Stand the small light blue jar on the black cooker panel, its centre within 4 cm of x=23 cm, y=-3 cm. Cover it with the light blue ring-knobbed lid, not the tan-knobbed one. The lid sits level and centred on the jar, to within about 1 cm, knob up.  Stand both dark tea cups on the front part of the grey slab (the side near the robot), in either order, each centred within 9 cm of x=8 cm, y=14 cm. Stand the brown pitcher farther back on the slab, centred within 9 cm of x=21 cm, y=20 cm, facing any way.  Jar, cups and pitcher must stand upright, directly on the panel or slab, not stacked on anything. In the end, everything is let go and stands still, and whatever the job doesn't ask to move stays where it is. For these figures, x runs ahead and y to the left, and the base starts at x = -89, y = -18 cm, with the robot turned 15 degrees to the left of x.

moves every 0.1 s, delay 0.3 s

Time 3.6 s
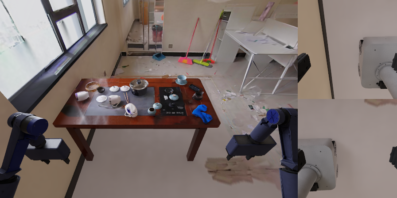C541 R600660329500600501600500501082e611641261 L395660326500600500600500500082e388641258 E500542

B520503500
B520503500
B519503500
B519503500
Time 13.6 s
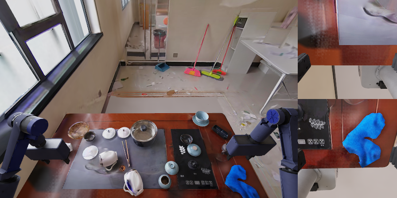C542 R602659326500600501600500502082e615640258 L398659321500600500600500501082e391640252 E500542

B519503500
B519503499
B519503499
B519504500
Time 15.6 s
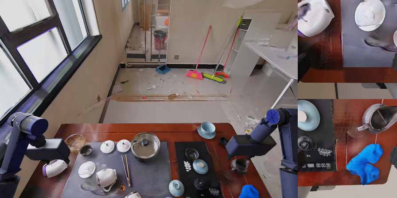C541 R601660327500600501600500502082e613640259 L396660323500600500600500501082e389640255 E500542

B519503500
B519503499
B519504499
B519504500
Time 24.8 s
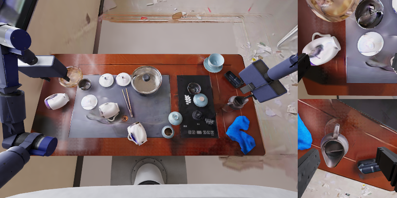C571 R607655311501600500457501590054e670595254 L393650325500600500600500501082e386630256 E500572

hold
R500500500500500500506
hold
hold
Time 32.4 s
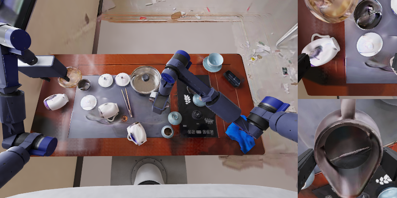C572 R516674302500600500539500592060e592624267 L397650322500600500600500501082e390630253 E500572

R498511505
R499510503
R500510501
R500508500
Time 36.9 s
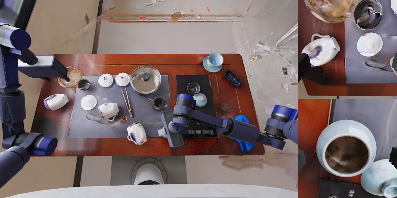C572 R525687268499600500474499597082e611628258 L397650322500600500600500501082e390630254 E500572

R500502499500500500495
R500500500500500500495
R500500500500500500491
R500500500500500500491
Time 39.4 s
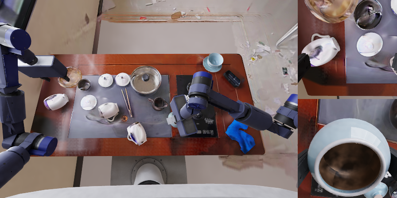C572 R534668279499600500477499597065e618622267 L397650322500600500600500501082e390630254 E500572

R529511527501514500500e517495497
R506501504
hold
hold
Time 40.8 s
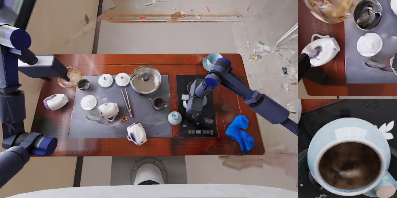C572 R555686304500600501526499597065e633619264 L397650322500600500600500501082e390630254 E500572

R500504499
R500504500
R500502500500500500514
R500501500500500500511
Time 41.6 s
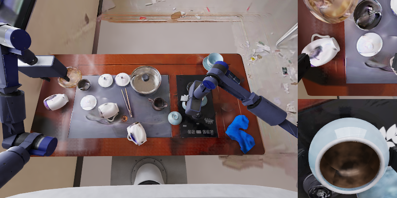C572 R555690304500600501526499597076e632620263 L397650322500600500600500501082e390630254 E500572

R500482500
R499465500
R492465494500500500506
R486470487500500500506
R491484492
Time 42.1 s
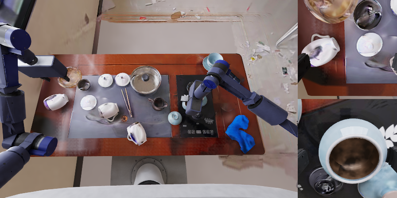C572 R554683304499600501525499597076e632620264 L397650322500600500600500501082e390630254 E500572

R497496499
hold
hold
R485502485e488506498
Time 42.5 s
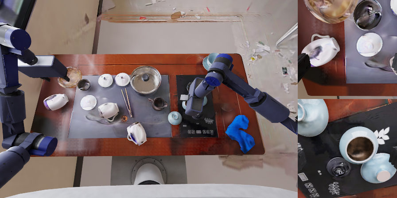C572 R551675301499600501525499597082e629619266 L397650322500600500600500501082e390630254 E500572

R458504458e467517492
R452502454e462518491
R476499477e480508496
R495499496
hold
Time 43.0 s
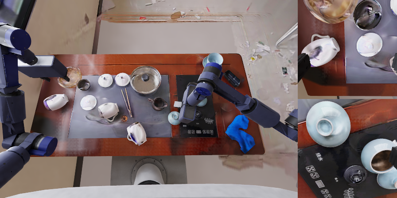C572 R541677290499600501526499597082e624622264 L397650322500600500600500501082e390630254 E500572

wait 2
R501505500500500500495
R501511500500500500495
R500512501500500500491
R500511500500500500491
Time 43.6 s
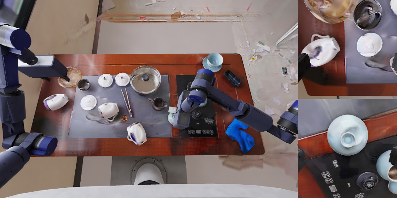C572 R537677286499600501525499597080e619624263 L397650322500600500600500501082e390630254 E500572

R501511500500500500491
R501512500500500500491
R501512500500500500491
R500512500500500500491
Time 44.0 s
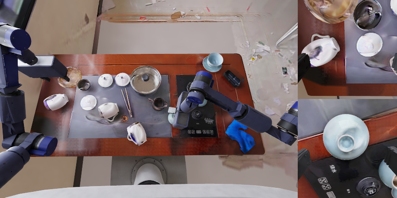C572 R537681287499600501526499597071e620625262 L397650322500600500600500501082e390630254 E500572

R500511499500500500491
R500511499499500500491
R500507500500500500491
R500502500500500500491
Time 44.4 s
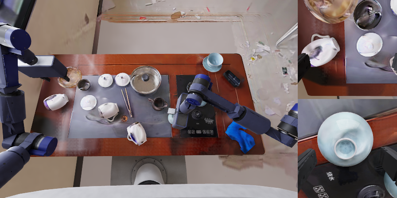C572 R537686287499600501526499597059e620625260 L397650322500600500600500501082e390630254 E500572

R499500500500500500491
R500500500500500500491
R500500500500500500491
R500500500500500500491
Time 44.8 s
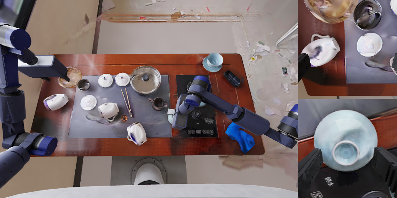C572 R538689287499600501526499597047e620626259 L397650322500600500600500501082e390630254 E500572

R500500500500500500491
R500500500500500500491
R500500500500500500491
R500500500500500500491
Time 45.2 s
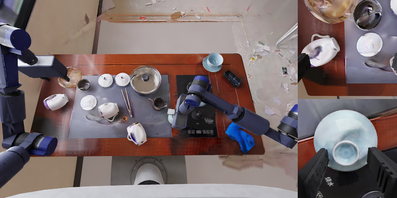C572 R538689287499600501526499597036e620626259 L397650322500600500600500501082e390630254 E500572

R500500500500500500491
R500500500500500500491
R500500500500500500491
R500500500500500500495
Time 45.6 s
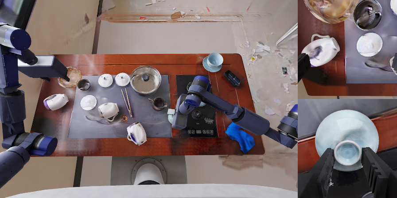C572 R538689287499600501526499597024e620626259 L397650322500600500600500501082e390630254 E500572

R500500500500500500495
R500490500500500500495
R500479500500500500506
R499468500
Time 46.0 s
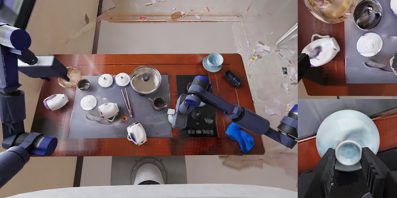C572 R538689287499600501526499597023e620626260 L397650322500600500600500501082e390630254 E500572

R499460501
R500458501
R500458500
R500476501
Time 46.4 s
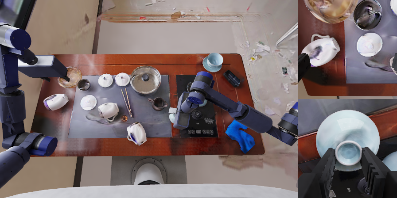C572 R538677286500600501526500597023e620624263 L397650322500600500600500501082e390630254 E500572

R499495501
hold
hold
R517509517499508500500e515496500
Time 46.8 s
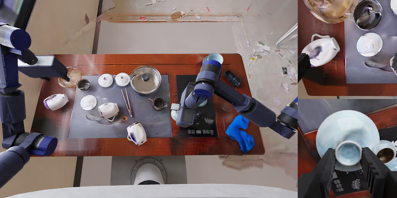C572 R538665287500600501526499597023e620621267 L397650322500600500600500501082e389630253 E500572

R552523550499522500500e543488498
R562523556501524499500e548485497
R534510528501512499500e524491499
R507502505
hold
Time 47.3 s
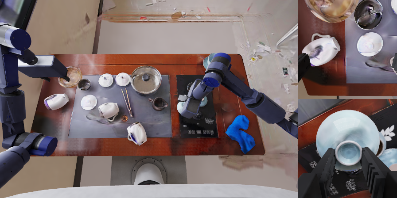C572 R551671300499600500544500590023e627620266 L397650322500600500600500501082e390630254 E500572

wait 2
R500505500
R500511500
R500513500
R500512500
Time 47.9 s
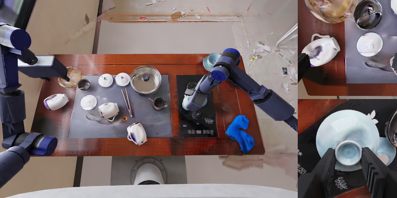C572 R556673304500600501550500587023e633618266 L397650322500600500600500501082e390630254 E500572

R500509500
R500506499
R500503499500500500516
R500501500500500500516
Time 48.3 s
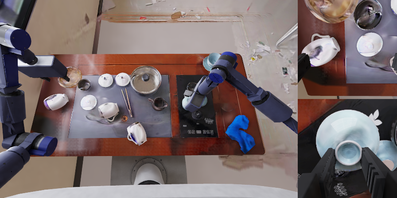C572 R556678304500600501550500586023e633619265 L397650322500600500600500501082e390630254 E500572

R500500500500500500508
hold
hold
hold
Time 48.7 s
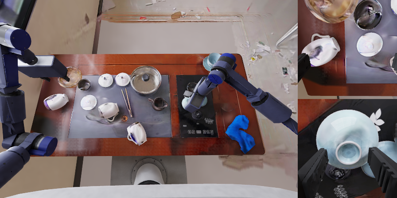C572 R556679304500600501550500586039e633619265 L397650322500600500600500501082e390630254 E500572

R500490500
R500480500
R503470512500500500540
R506462524500500500540
R503477516500500500530
R500495504500500500513
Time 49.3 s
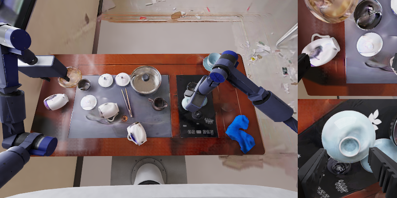C572 R556672305500600500550500587053e633617267 L397650322500600500600500501082e390630254 E500572

hold
hold
hold
R501503508500504500500e498500501
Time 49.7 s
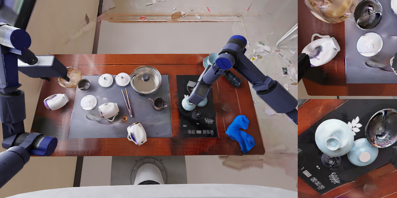C572 R557665310500600501550499586082e632614271 L397650322500600500600500501082e390630254 E500572

R503510526501515500500e494501503
R507518543501527500500e489501506
R511522549500531500500e486501507
R513520543499529500500e487501506
R509514526500519500500e492500504
R503505509500506500500e497500501
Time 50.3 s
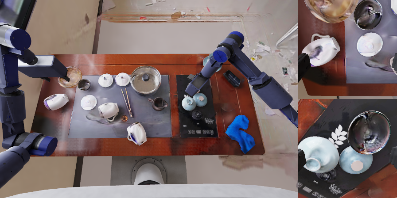C572 R560673326500600501577499564082e629615273 L397650322500600500600500501082e390630254 E500572

hold
hold
hold
hold
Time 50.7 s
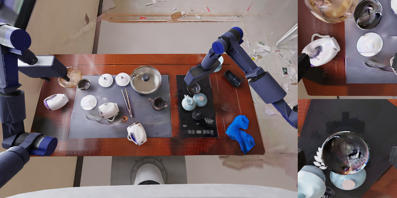C572 R562676333500600501586500550082e626615274 L397650322500600500600500501082e390630254 E500572

R499505501
R498510501
R498512500
R498512500
R498512500
R499512500
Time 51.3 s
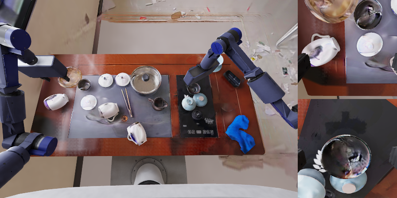C572 R562678333500600501587500550082e625615274 L397650322500600500600500501082e390630254 E500572

R501511497
R502509494
R504508492
R505507491
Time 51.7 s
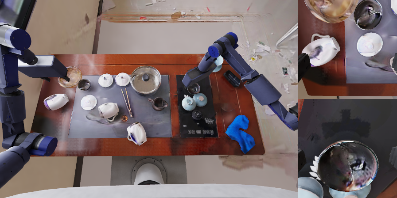C572 R561684333500600501587500550082e624617272 L397650322500600500600500501082e390630254 E500572

R506507491
R505507491
R503504495500500500495
R501501499500500500495
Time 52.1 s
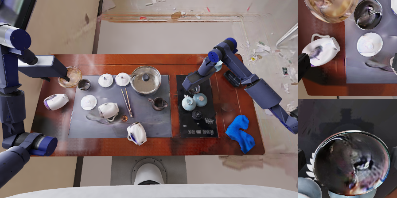C572 R563687329500600501586500551082e626618270 L397650322500600500600500501082e390630254 E500572

R500500500500500500491
R500500500500500500491
R501500500500500500491
R500500500500500500491
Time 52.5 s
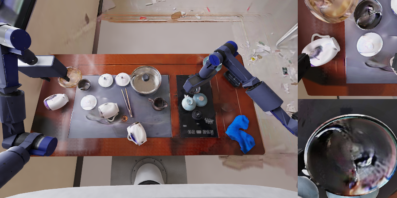C572 R563688328500600500586500550075e627619268 L397650322500600500600500501082e390630254 E500572

R500500500500500500495
R500500500500500500495
R500485500500500500495
R500470500500500500506
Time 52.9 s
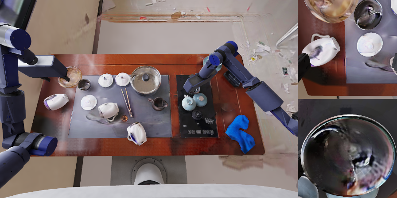C572 R563688328500600500586500550072e628618268 L397650322500600500600500501082e390630254 E500572

R492465491
R483465482
R481465479
R481464479
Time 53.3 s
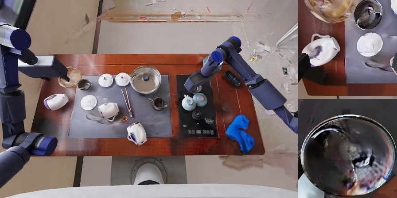C572 R563680327500600501586500550072e628617270 L397650322500600500600500501082e390630254 E500572

R481464479
R481465479
R480465479
R480464479
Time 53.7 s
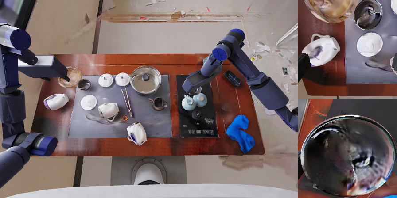C572 R555663317500600501587499550072e624616273 L397650322500600500600500501082e390630254 E500572

R489480489
R497496498e502496504
Re504496503
hold
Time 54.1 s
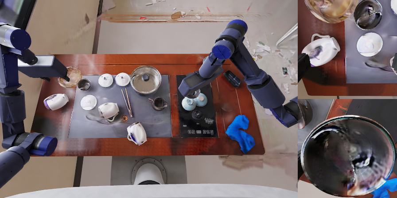C572 R547649309499600501586500551072e619615276 L397650322500600500600500501082e390630254 E500572

hold
hold
R491511492499496500500e495505496
R468536470499486499500e481516486
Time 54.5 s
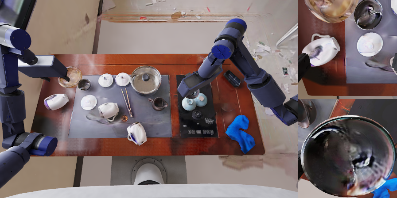C572 R547650309500600501586500551072e618615276 L397650322500600500600500501082e390630254 E500572

R445559444499475499500e467525474
R434563426499468500500e461528467
R439551428500470501500e463523469
R459529450501480502500e475514479
R485510480501493501500e492505491
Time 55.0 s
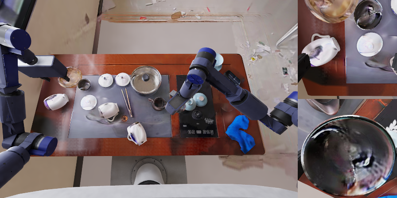C572 R528671288502600500564499577072e609622268 L397650322500600500600500501082e390630254 E500572

R497501496
hold
hold
hold
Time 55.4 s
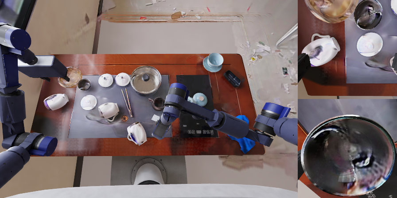C572 R517679274499600501550500587072e601627261 L397650322500600500600500501082e390630254 E500572

R500506500
R500512500
R500508501
R500508500
R500512500
R501508499
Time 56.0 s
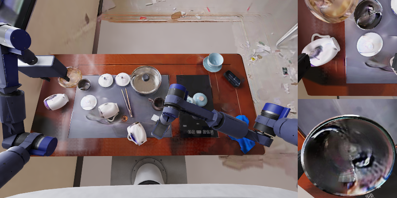C572 R517681275499600501551499586072e601628260 L397650322500600500600500501082e390630254 E500572

R501508499
R500512500
R500508500
R500504500
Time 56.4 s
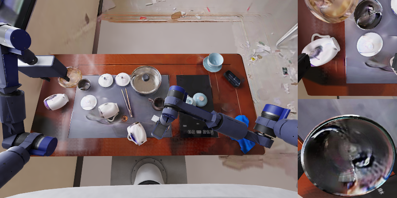C572 R517685275499600501550499586072e602628259 L397650322500600500600500501082e390630254 E500572

R500505500
R500503500499499500514
R500501500500499500510
R500500500500500500505
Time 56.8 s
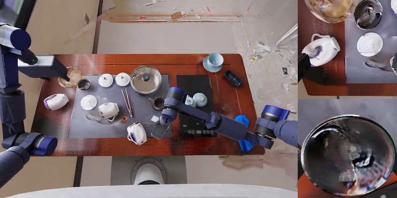C572 R517688275499600501550499586072e602629259 L397650322500600500600500501082e390630254 E500572

hold
hold
hold
R500486500
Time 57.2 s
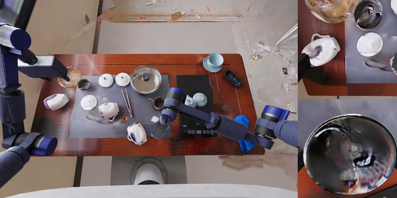C572 R517689275499600501550500587082e602628259 L397650322500600500600500501082e390630254 E500572

R500472500
R514467500
R529465500
R536466501
R535465501
R534465501
